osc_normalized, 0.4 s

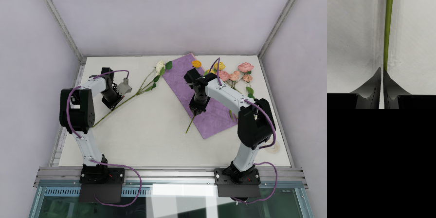R 286 -131 99, 16 -7 -98, 46 89 1, 4. L 352 307 25, 12 -9 -99, -72 -70 -2, 4. Camera -172 7 950, 49 2 -87, 1 -100 -2

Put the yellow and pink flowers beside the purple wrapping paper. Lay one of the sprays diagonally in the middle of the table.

[0.002, -0.001, 0.001, 0.004, -0.002, -0.002, 1.00, -0.004, 0.000, -0.002, -0.002, 0.003, 0.000, 1.00]
